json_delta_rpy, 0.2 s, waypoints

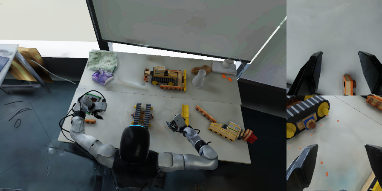R 285 -190 93, 70 52 -49, 63 -77 10, 65. L 292 246 85, -4 -46 -89, -100 4 2, 50. Camera -153 -39 1107, 51 3 -86, 7 -100 0

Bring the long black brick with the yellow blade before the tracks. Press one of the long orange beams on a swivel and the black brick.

{"right": {"position": {"x": -12.6, "y": -35.9, "z": 10.0}, "rotation": {"roll": 3.5, "pitch": -3.1, "yaw": -12.4}, "grip": 0.80}, "left": {"position": {"x": -14.7, "y": 69.2, "z": 10.0}, "rotation": {"roll": 11.8, "pitch": -2.7, "yaw": 1.0}}}
